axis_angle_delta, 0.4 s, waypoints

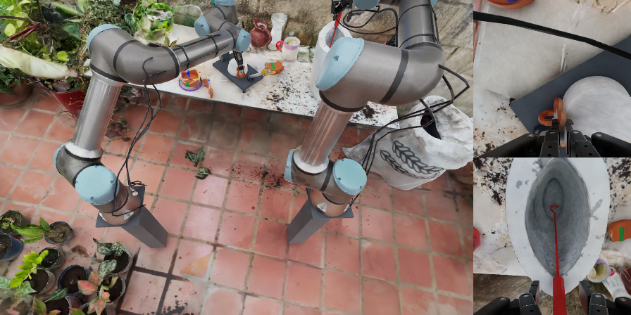R 628 -483 325, 37 -3 -93, 12 99 1, 50. L 634 -85 82, -10 -23 -97, 98 15 -14, 9. Camera -355 -7 947, 49 -4 -87, -4 -100 2

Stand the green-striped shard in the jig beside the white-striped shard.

right gripper: 5.1
left position: 0.1 0.1 -0.2; rotation: 0.96 -0.28 -0.01 0.5; gripper: 2.4
